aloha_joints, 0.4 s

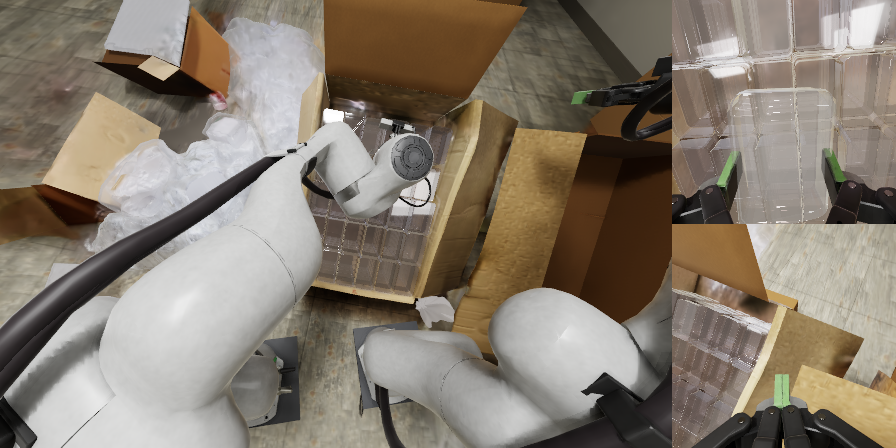R joints -7 -12 -42 -95 37 109 -66, 467 -600 809, 74 17 -65, 22 -98 0, 0. L joints -4 -5 -40 -121 26 144 -42, 487 -205 561, 55 -12 -82, -30 -95 -6, 73. Camera 74 -2 1110, 42 -10 -90, -12 -99 6
[-0.073, -0.084, -0.697, -2.107, 0.452, 2.516, -0.737, 0.80, -0.125, -0.204, -0.729, -1.657, 0.653, 1.895, -1.153, 0.00]

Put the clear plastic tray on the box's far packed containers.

[-0.295, 0.344, -0.719, -1.683, 0.825, 2.295, -1.089, 0.37, -0.125, -0.204, -0.729, -1.657, 0.653, 1.895, -1.153, 0.00]
